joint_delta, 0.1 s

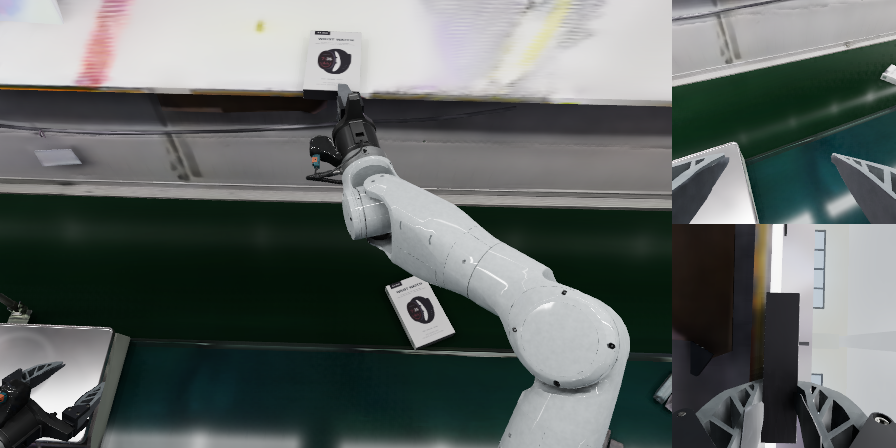R joints -146 69 141 -83 47 29 -20, 703 -27 485, 97 24 0, 0 1 100, 22. L joints 140 -60 -168 -129 -30 46 -69, 257 406 258, 75 -30 -59, -38 -92 -2, 79. Camera 38 -24 1100, 54 1 -84, 3 -100 1

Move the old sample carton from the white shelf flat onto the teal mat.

R509495501491501503503478
